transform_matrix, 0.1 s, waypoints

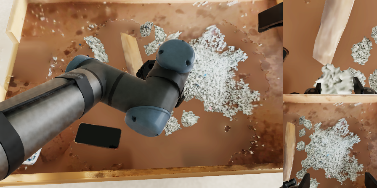R 380 -307 433, 49 0 -87, 1 -100 1, 88. L 336 -91 96, 0 1 -100, 38 -92 -1, 52. Camera 67 6 767, 46 -6 -89, -7 -100 3
right matrix: 0.874 0.013 0.486 0.380 0.018 -1.000 -0.004 -0.307 0.486 0.013 -0.874 0.433; gripper: 0.088
left matrix: 0.923 0.384 -0.003 0.336 0.384 -0.923 0.007 -0.091 0.000 -0.007 -1.000 0.096; gripper: 0.052

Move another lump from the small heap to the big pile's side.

left matrix: 0.904 0.427 -0.004 0.262 0.427 -0.904 0.005 -0.146 -0.002 -0.006 -1.000 0.066; gripper: 0.012
